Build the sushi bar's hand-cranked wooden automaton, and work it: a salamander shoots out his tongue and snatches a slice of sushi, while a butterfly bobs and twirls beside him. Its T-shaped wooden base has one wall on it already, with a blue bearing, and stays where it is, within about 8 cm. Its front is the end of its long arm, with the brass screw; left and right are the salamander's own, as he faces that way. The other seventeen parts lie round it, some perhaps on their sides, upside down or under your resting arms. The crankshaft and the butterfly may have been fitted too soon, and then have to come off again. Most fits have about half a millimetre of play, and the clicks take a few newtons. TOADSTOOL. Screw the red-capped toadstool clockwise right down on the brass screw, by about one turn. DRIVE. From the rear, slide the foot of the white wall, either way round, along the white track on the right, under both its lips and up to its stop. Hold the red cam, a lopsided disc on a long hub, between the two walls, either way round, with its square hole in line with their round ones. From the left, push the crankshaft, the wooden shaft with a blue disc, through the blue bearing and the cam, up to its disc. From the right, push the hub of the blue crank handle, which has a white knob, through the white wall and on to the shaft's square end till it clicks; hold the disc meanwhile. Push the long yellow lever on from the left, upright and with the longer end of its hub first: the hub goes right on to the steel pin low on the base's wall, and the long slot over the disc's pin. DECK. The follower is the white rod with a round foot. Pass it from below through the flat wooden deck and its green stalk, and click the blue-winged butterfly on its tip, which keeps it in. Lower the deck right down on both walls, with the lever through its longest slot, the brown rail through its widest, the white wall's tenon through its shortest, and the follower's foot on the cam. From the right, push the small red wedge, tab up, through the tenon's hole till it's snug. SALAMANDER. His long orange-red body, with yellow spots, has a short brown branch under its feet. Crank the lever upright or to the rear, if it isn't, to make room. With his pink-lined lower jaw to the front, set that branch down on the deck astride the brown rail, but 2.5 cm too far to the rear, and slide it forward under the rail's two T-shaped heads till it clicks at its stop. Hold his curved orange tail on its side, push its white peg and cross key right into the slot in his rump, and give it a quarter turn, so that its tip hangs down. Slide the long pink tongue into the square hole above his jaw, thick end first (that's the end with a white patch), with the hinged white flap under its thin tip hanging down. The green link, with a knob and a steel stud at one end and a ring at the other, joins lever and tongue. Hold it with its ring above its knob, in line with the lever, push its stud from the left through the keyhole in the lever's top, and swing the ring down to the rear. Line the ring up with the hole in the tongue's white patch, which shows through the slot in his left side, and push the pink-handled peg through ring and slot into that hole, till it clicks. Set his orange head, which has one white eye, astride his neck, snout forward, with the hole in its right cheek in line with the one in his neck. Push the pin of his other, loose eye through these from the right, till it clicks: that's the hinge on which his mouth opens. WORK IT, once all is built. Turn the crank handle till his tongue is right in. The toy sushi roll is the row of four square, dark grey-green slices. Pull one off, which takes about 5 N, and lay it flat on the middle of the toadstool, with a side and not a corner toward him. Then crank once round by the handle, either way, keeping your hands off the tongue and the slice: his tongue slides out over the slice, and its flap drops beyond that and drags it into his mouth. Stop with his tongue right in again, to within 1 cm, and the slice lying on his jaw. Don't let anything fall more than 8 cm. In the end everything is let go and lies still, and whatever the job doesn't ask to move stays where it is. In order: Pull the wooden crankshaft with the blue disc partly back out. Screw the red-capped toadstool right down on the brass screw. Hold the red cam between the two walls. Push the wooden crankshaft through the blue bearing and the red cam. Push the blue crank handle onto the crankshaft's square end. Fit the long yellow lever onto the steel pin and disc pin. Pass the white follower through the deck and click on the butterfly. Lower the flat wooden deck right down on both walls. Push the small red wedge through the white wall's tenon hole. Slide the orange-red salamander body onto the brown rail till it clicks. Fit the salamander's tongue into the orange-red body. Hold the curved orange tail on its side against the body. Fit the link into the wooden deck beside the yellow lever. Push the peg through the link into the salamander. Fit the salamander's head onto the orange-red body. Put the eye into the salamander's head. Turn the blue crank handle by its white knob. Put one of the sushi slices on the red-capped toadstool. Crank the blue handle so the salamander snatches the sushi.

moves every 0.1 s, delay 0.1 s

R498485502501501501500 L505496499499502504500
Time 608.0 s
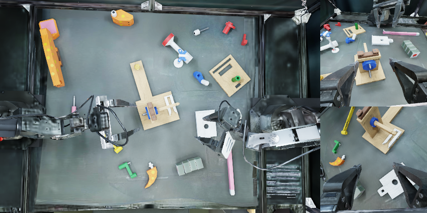C585 R544680241426567512545534583063 L496674250594533513515495401063

R496471505501503502500 L510492499498504508500
R492458505501504503500 L515484500497505508500
R493456511502504501500 L515475506498504508500
R496457517504505498500 L512471507498504509500
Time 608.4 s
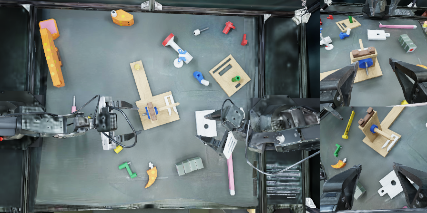C585 R543671243427567516546530583063 L498674248588546505509494401063

R497462519503506498500 L510471506498503507500
R501462528505507493500 L505466510500504509500
R505460536507506489500 L501460512500505511500
R511459539506505486500 L494454517501504512500
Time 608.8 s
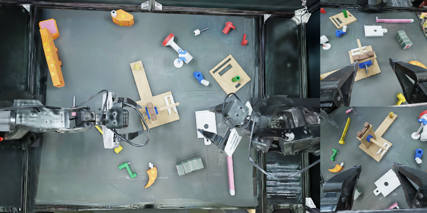C585 R544660252436572526552517584063 L499667249580560498502494400063

R514460537504504484500 L488451520501504513500
R517461531501500483500 L478450523503503514500
R519463527500497483500 L471447524503503514500
R518467519498495486500 L469451522503502512500
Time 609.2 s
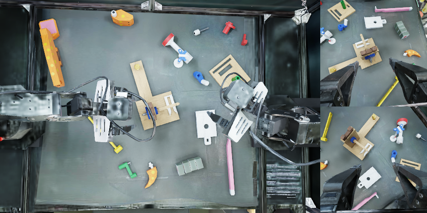C585 R550648263453583529553500585063 L491655254565575495497495400063

R515472512497494489500 L470456520503500510500
R513474510497494491500 L471460518503500508500
R512474508496493493500 L470461516503499507500
R512474507496492494500 L469463516503498507500
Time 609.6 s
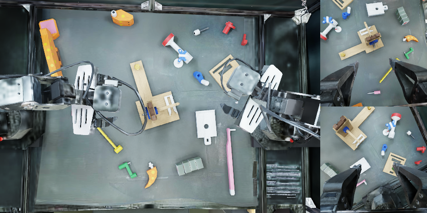C585 R555640267464590523543494590063 L480644259553585496496498400063

R512474506496491494500 L468464515503498507500
R511474504496490495500 L467465514502498507500
R511474503496489497500 L465466513502498507500
R511475503496489497500 L464466512502497506500
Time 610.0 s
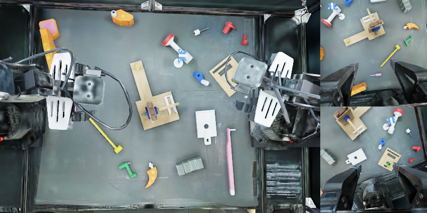C585 R560633268470594514529495596063 L468635263542591498496499400063

R511476502496489498500 L464468510502497506500
R510475501496489499500 L464470509502497506500
R509477500497490500500 L466471508502497506500
R506482501498493500500 L476477506501497503500
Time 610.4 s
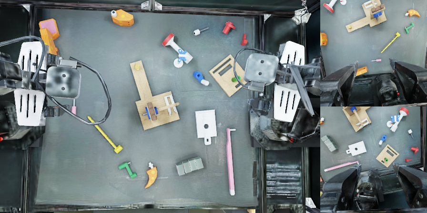C585 R564626269472596505515499599063 L456627265532595500498501400063

R505485500498494501500 L479481504501497502500
R504486500498494501500 L481483503501498502500
R504487501499494501500 L482483504501498501500
R503488501499495502500 L485485504501498501500
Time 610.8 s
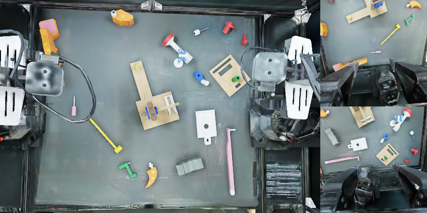C585 R566623268474596501506501600063 L449623265527596501499501400063

R502489500499496502500 L488487503
R502490501499497502500 L490488503501498500500
R502491501499498502500 L491488503
R502491501500498502500 L492488503501498499500
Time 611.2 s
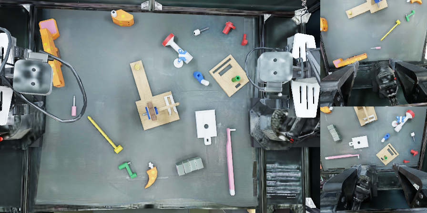C585 R567621268474596498502502600063 L445621265524597501500501400063

R501491501500498502500 L491489503501498499500
R501492501500498502500 L492489503
R500493501 L495491503
R500494501 L497492503
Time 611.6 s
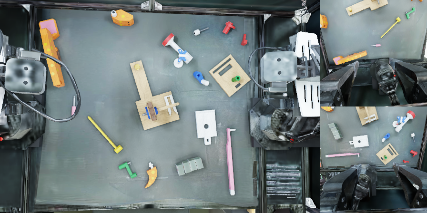C585 R567620268474596497499502600063 L443620265523597501501501400063

R499495501 L498493502
R499495501 L499493503
R499495501 L499494503
R500496501 L499494503
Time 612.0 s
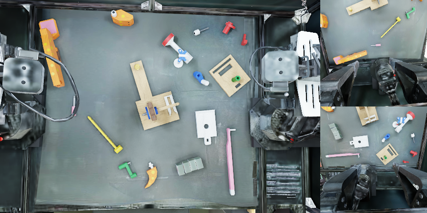C585 R567619268473596497499502600063 L443620266524597502501501400063

R500497500 L500495502
R500499500 L500497501
hold
hold
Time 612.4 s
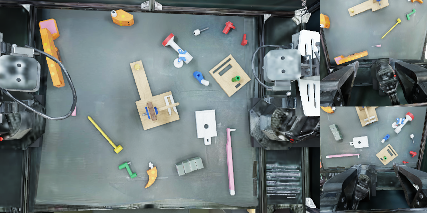C585 R567619268472596498499502600063 L443618266525597502502502400063

hold
hold
R494506503500506497479 L500485500502499495500
R488512507499512495479 L499470500504499489500
R486513506499512495489 L498468500504499487500
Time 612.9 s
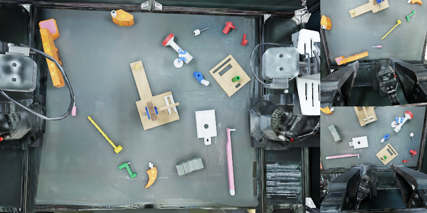C585 R566620270474597499507503600044 L443614266531595505502504400063

R483516507500514494500 L502466496504501484500
R480520508501517492500 L507464493504502481500
R476524507503519492500 L514465487503505479500
R475525506504519493500 L520470483502508479500
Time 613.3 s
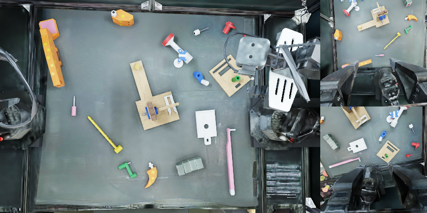C585 R559627273483598504528501596043 L444601265550586509503509400063

R474526504506519493500 L527476477500510479500
R475527504507520494500 L531481474498511480500
R475528501508519495500 L534489470496512482500
R475527500508518496500 L536496469494512484500
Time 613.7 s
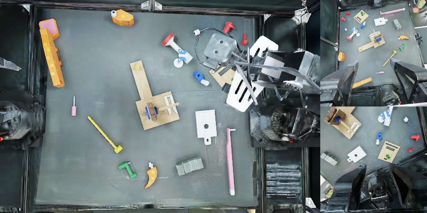C585 R549635274491599515552492585043 L453592257572570503494510401063

R483520499507512497500 L527501476495509489500
R483519498508511498500 L526505474493508490500
R480520498509513499500 L528507470491509490500
R482519496508510499500 L526508472492509491500
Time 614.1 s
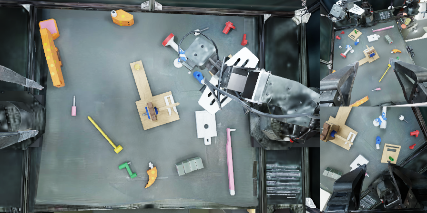C585 R542642273496597524566484573043 L463591249582557491486505401063

R482520495509510500500 L525511471491508492500
R480521493510511501500 L526513468490508491500
R481519493510510502500 L524514468490508492500
R480520491510509503500 L523516467488507492500
